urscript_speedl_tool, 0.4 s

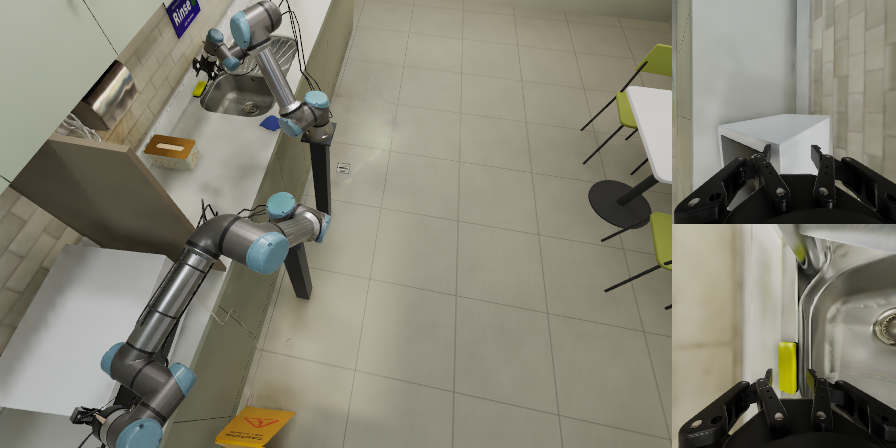R -751 1211 1614, -52 85 10, 83 53 -16, 58. L -636 997 -19, -77 62 15, -61 -78 12, 67. Camera 1293, 0 87 49, 100 0 0

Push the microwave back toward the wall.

speedl(in_tool([0.000, 0.000, 0.000, 0.00, 0.00, 0.00]), a=5) # right
rq_move(86) # right
speedl(in_tool([0.000, 0.001, 0.001, 0.00, 0.00, 0.00]), a=5) # left
rq_move(63) # left
